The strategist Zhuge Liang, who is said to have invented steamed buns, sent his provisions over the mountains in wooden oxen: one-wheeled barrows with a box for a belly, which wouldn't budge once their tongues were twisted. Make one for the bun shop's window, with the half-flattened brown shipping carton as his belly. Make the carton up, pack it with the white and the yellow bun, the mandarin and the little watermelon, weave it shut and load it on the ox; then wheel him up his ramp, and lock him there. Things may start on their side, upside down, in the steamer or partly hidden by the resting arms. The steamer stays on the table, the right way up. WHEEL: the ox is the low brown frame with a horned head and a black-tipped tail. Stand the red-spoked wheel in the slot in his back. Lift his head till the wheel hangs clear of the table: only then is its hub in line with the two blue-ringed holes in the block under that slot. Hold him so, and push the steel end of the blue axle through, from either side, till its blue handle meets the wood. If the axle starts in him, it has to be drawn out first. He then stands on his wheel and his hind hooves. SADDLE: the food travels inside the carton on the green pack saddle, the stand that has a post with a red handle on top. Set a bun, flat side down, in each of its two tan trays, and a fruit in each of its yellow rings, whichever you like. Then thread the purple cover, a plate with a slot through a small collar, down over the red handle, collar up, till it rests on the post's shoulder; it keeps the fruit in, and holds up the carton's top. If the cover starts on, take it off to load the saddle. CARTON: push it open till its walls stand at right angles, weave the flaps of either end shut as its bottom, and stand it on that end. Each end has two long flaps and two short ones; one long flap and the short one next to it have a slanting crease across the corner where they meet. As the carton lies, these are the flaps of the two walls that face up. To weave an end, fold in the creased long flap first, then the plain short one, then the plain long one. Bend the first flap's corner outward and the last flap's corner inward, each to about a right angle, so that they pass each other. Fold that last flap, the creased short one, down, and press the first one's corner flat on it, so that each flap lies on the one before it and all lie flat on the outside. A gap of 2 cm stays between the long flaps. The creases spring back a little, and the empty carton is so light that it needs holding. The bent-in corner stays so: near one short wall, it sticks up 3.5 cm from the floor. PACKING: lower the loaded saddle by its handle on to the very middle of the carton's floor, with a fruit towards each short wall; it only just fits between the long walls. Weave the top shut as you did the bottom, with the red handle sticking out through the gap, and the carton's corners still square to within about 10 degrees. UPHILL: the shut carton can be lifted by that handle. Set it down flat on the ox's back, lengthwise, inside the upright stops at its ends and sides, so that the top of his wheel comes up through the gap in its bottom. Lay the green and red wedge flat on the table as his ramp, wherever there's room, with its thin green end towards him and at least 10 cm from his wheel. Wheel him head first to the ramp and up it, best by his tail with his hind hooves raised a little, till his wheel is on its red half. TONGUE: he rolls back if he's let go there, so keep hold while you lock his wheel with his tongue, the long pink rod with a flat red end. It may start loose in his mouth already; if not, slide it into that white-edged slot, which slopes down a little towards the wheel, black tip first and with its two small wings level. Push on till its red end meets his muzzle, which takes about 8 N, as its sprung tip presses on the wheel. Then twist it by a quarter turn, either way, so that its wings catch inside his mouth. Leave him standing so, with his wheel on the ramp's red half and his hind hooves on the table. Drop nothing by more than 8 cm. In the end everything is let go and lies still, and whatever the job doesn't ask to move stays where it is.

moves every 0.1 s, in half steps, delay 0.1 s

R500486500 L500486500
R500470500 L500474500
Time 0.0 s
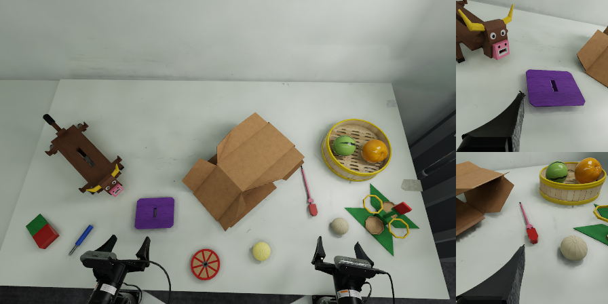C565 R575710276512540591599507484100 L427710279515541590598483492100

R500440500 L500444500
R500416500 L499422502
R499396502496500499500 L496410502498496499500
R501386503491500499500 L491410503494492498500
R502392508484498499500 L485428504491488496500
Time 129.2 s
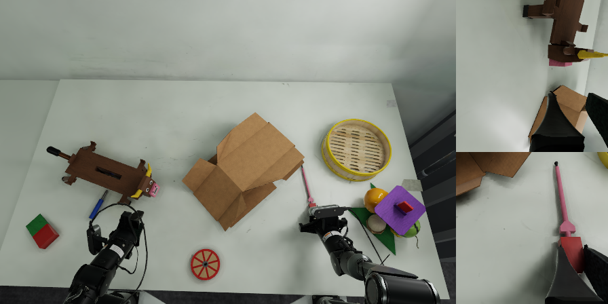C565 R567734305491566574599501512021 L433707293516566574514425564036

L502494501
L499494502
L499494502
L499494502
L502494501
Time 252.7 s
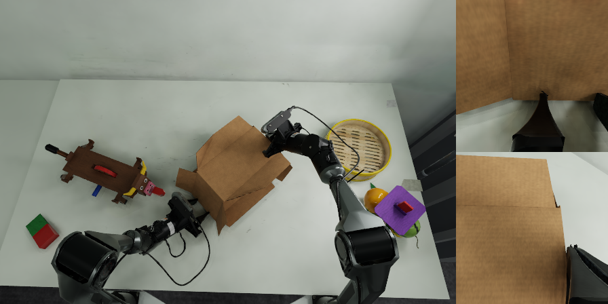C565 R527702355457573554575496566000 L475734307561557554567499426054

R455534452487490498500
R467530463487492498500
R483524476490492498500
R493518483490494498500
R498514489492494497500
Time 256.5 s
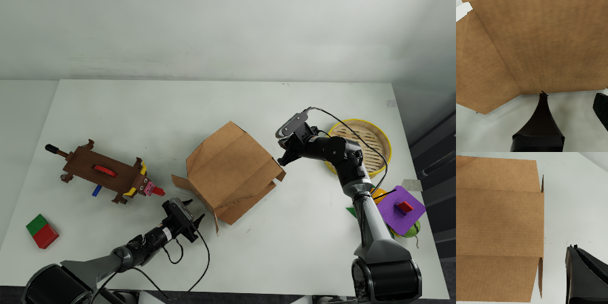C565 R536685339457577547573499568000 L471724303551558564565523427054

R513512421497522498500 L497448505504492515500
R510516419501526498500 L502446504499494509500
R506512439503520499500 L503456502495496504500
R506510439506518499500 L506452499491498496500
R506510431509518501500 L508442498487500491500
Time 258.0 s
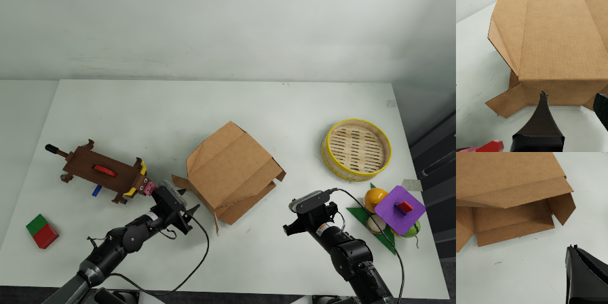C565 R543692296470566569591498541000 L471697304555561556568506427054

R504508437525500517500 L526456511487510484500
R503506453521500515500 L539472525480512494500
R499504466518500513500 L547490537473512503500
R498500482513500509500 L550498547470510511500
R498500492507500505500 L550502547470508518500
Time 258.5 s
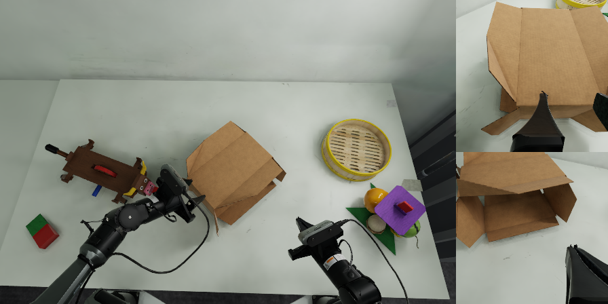C565 R544693286465553577591501541000 L477691311560566546564496423054

L550502544475506522500
L546502539480504522500
L534504528485502519500
L527504521489498516500
L524502519490498515500
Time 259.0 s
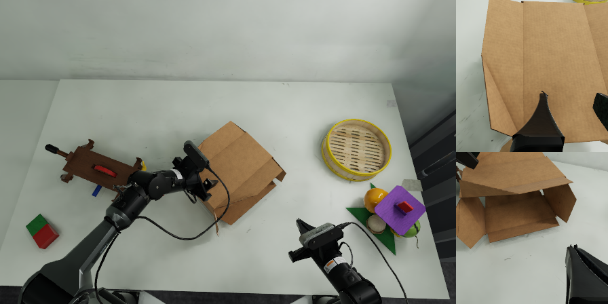C565 R544693286465552578591501541000 L485692320551578536563495422054

L522500518492496512500
L519500515493498510500
L516500511496498509500
L512500504495500507500
L512498504495498507500
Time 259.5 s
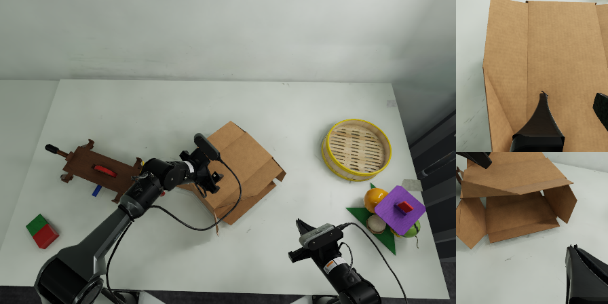C565 R544693286464551578591501541000 L488692324544582536565498424054

L513498506495498507500
L515498510497496508500
L512500508497498508500
L508500503
L504498498
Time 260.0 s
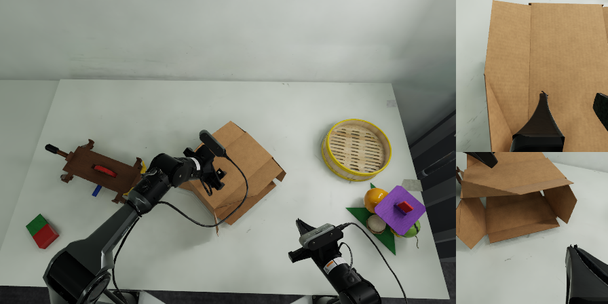C565 R544693286464551578591501541000 L490692326540584536566500425054

L504498498
L504498498
L505498496
L505498496
L505498496
L504498498
L504498498
L504498498
L502498497
L504498498
L502498497
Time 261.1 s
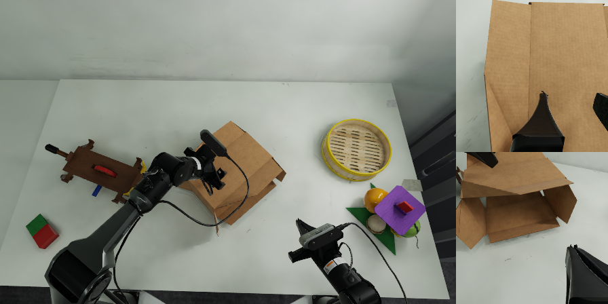C565 R544693286464551578591501541000 L490692325540585535566500425054

L504498498
L504498498
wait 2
L501508498
L499518497
L498528496
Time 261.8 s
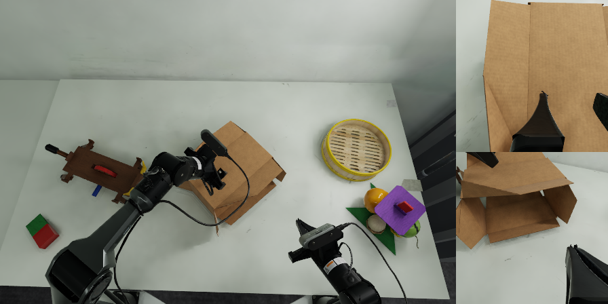C565 R544693286464551578591501541000 L490692325540585535566500425054

L497536498
L500528500
L502524501
L502522501
L500524500
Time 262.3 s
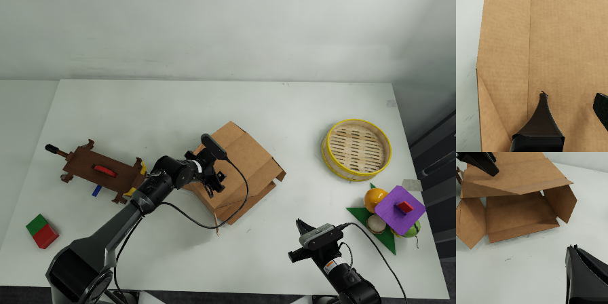C565 R544693286464551578591501541000 L489698325539585535566500425054

L500520500
L500520500
L500520500
L499524502
L497522498
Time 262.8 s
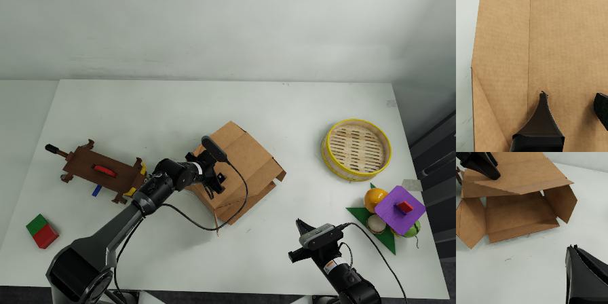C565 R544693286464551578591501541000 L490699325540584536566501425054

L496522495
L495522494
L493522493
L493522493
L493522493
L493522493
L493522493
L493522493
L493522493
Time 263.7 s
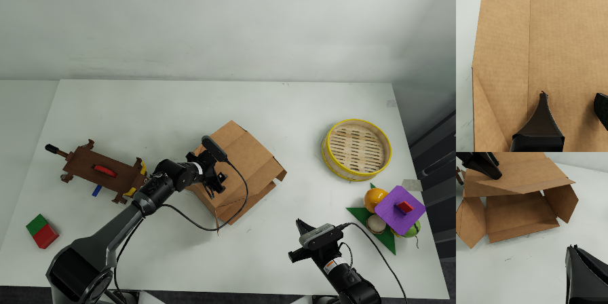C565 R544693286464551578591501541000 L490699326541583537566501425054

L494522491494500501500
L495520489493500503500
L494520491493500503500
L494520491492500504500
L494520491492500504500
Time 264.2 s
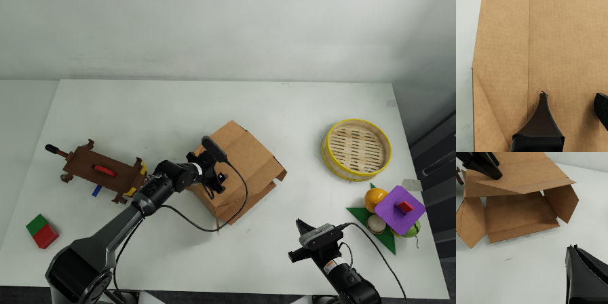C565 R544693286464551578591501541000 L491699326542583538565501424054

R490498510 L492522490492500504500
R482498522498498499500 L492526490493500503500
R467494540495496497500 L492526490493500503500
R456486557493494495500 L494526488492500504500
R445480569495494497500 L492524487491500506500
R443480572494494498500 L491524489491500506500
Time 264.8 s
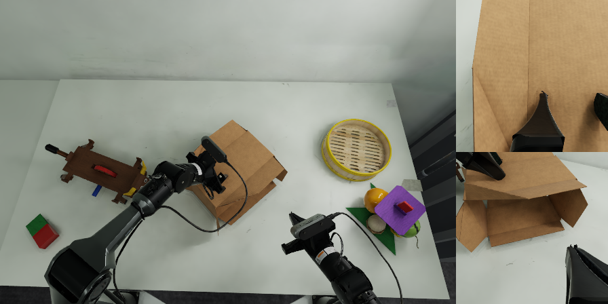C565 R538693293463556575590500544000 L491699326543582538565501424054

R456484557494496498500 L492524490492498504500
R456484557495494497500 L492524490491500506500
R448486561492494497500 L492524490491500506500
R452488555492494497500 L491524489491500506500
R456494552492494497500 L492524490491500506500
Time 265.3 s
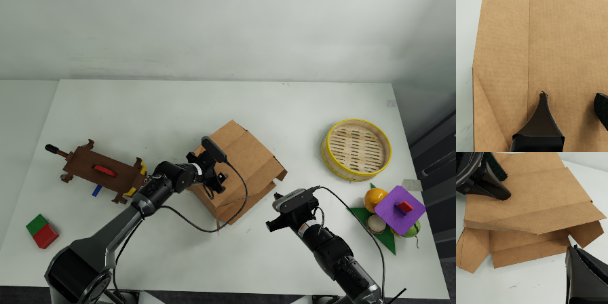C565 R528690306462560571588501547000 L491699326543582538565501424054

R459500552493494495500 L492524490491500506500
R463508550495496497500 L492524490491500506500
R468514546 L492524490492500504500
R480530530 L491524489491500506500
R490540518 L492524490492500504500
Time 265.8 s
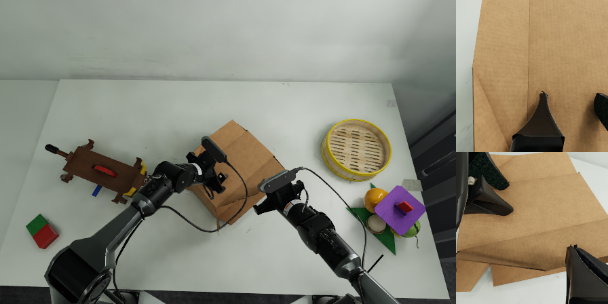C565 R522693314462563567587500549000 L491699326543582538565501424054

R497552508 L492522490492500504500
R503570499 L492522490492500504500
R497576505 L492524490492500504500
R492580512 L492524490492500504500
R481574524 L492524490492500504500
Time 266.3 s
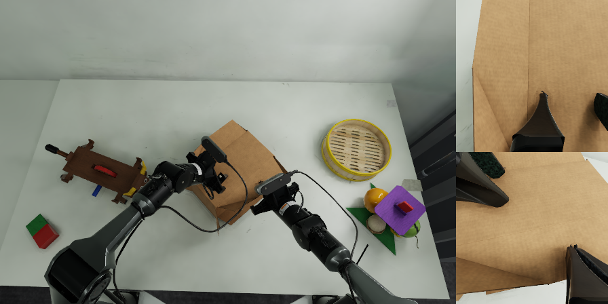C565 R521704316462561569587500549000 L491699326543582538565501424054

R473566532 L492522490492500504500
R471550531496496499500 L492522490492500504500
R471532531 L492522490492500504500
R477514523 L492522490492500504500
R484502516 L492522490492500504500
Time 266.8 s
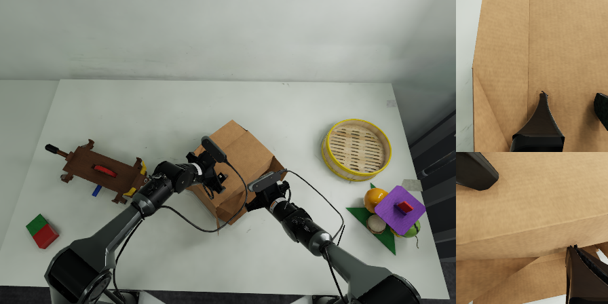C565 R517714321461564566587501550000 L491699326543582538565501424054

R499496502 L492522490492500504500
R508492491 L492522490492498504500
R521494483 L492522490492498504500
R532496476 L492522490492498504500
R549508485505504503500 L492522490492498504500
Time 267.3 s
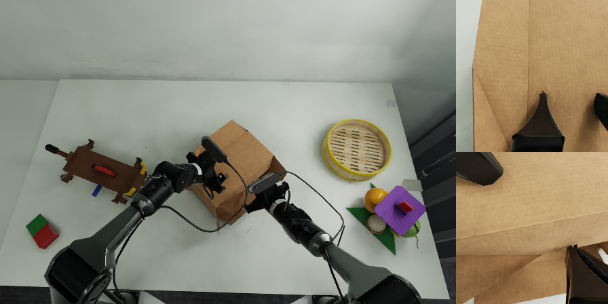C565 R518713318460563566586500551000 L491699326543582538565501424054

R562516499507506505500 L492522490492498504500
R573522507509508504500 L492522490492498504500
R578524510508508506500 L492520490492498504500
R569524509509506504500 L492520490492498504500
R569528509508506506500 L492522490492498504500
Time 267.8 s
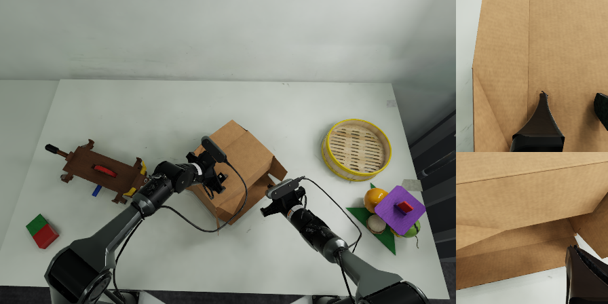C565 R532717318462558572588500547000 L491699326543582538565501424054

R575534508508506503500 L492522490492498504500
R561530506506504502500 L492522490492498504500
R551524506506502502500 L492522490492498504500
R546522507504502501500 L492522490492498504500
R529518525 L492520490492498504500
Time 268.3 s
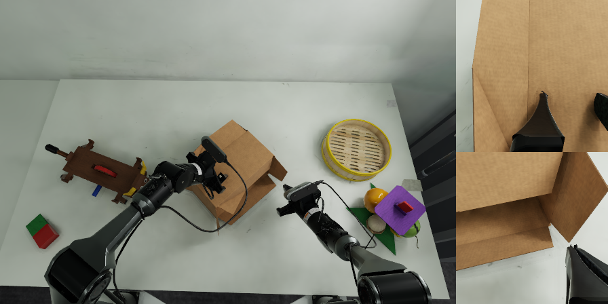C565 R544722320463553576590501543000 L491699326543582538565501424054

R512514540 L492520490492498504500
R496506558 L492522490492498504500
R492500572 L492522490492498504500
R484502555 L492522490492498504500
R479506534 L492522490492498504500
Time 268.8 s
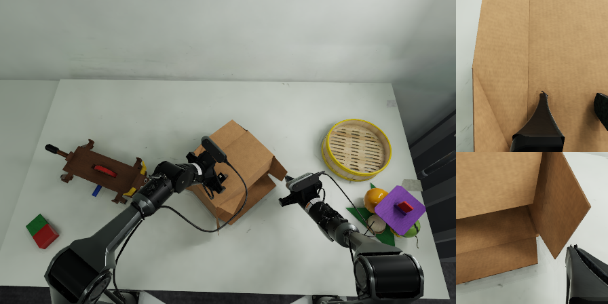C565 R544722330463552577590500544000 L491699326543582538565501424054

R466508503 L492522490492498504500
R459508486 L492522490492498504500
R446506480 L492520490492498504500
R442506475 L492520490492498504500
R440502485500502500500 L492522490492498504500
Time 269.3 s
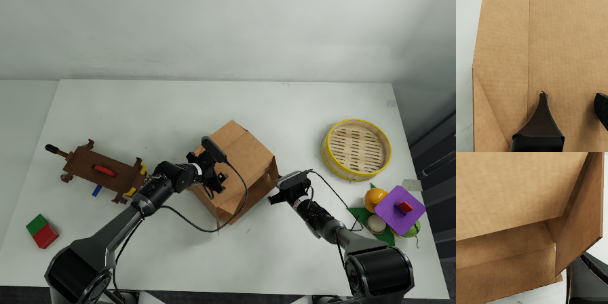C565 R534723328462553576590501544000 L491699326543582538565501424054

R438500498 L492522490492498504500
R447500510 L492522490492498504500
R456500518 L492520490492498504500
R473500518 L492522490492498504500
R485500511 L492522490492498504500
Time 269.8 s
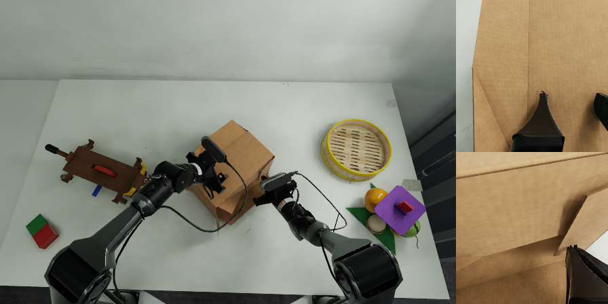C565 R525723328463553576590502543000 L491699326543582538565501424054

R501498498 L492522490492500504500
R509498487 L492522490492500504500
R521496466 L492522490492500504500
R530492450 L492522490492500504500
R523492463 L492522490492500504500
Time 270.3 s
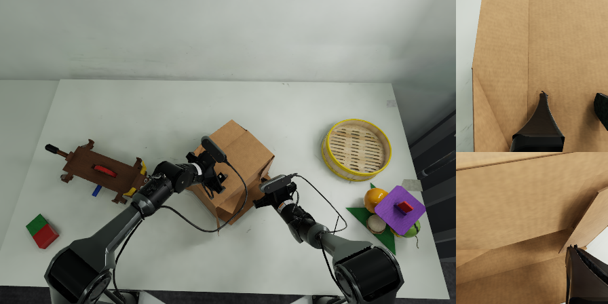C565 R526723323463554576590501544000 L491699326543582539565501424054

R520502468499502497500 L492522490492500504500
R518508471497502498500 L492522490492500504500
R515508474 L492522490492500504500
R509514480495502497500 L492522490492500504500
R504516483 L492522490492498504500
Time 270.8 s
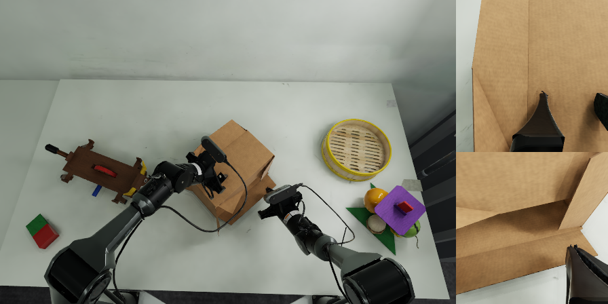C565 R529724317463556574590501544000 L491699326543582538565501424054

R505518486495502497500 L492522490492498504500
R505518486495502497500 L492522490492498504500
R505520489495500497500 L492522490492498504500
R505522489493500495500 L492522490492498504500
R504524488493500495500 L492522490492498504500
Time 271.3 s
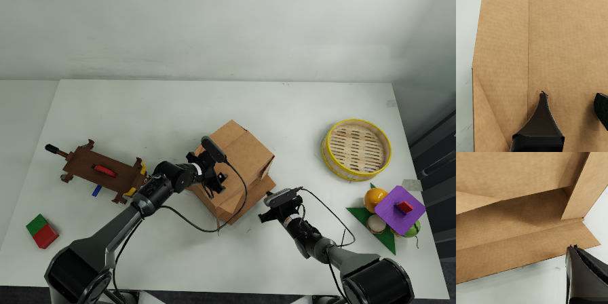C565 R529726315464558573590501543000 L491699326543582538565501424054

R504524488493502495500 L492522490492498504500
R505520489495502497500 L492520490492498504500
R506514495 L494520491492498504500
R505512496 L492522490492498504500
R504510498 L492522490492498504500
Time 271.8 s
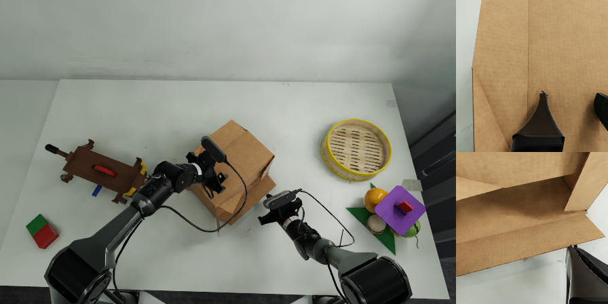C565 R529728314465559572590501543000 L491699326543582538565501424054

R504510498 L494522488492498504500
R504510498 L492522490492498504500
R504510498 L492522490492498504500
R504510498 L492520490492498504500
R504508498 L492520490492498504500
R503504499 L492522490492498504500
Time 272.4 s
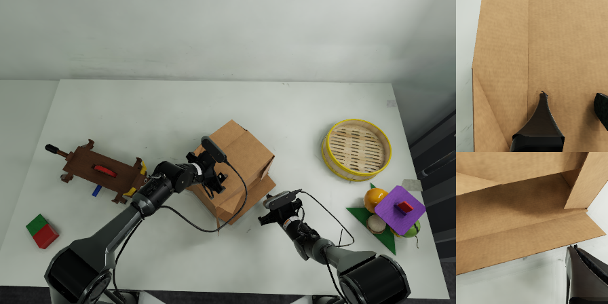C565 R530729313465560572590501543000 L491699326543582538565501424054

L492522490492498504500
L492522490492498504500
L492522490492498504500
R498514496496498499500 L492522490492498504500
R494526491492498497500 L492520490492498504500
R484526506494498498500 L492520490492498504500
R471518524 L492522490492498504500
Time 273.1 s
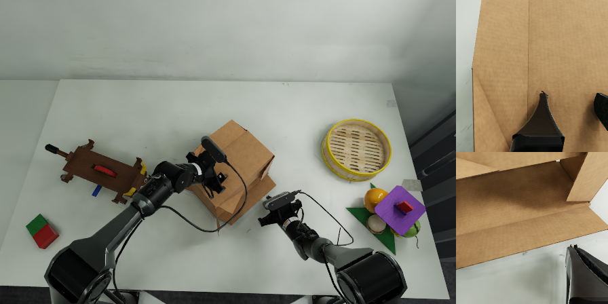C565 R529733312466563570590501544000 L491699326543582538565501424054

R465492539500496500500 L492522490492498504500
R463472547 L492522490492500504500
R462460544500496500500 L492522490492498504500
R460450548 L492522490492498504500
R461450546505496503500 L492522490492498504500
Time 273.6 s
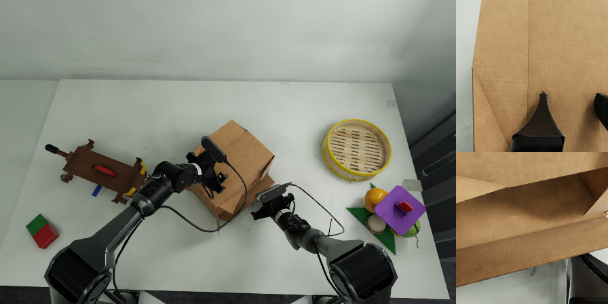C565 R523732319465565567589501545000 L491699326543582539565501424054

R463454543505496503500 L492522490492498504500
R473462532507498505500 L494522488492500504500
R478466524508498506500 L494522488491500506500
R490470508508498506500 L494522488491500506500
R498468499508498506500 L494522488491500506500
